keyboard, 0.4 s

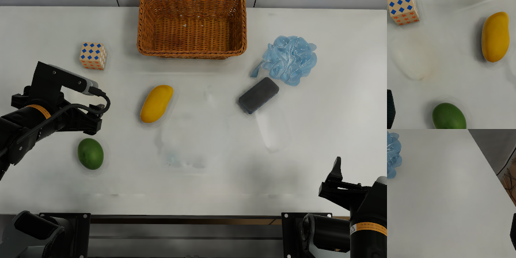R 327 686 121, 29 47 83, 95 -9 -28, 100. L -232 673 254, 17 82 54, 95 1 -30, 96. Camera 948, 0 96 29, 100 0 0

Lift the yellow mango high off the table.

R> a8 r2 w7 q1 j4 L> d44 f30 w32 k5 e4 j2 x2
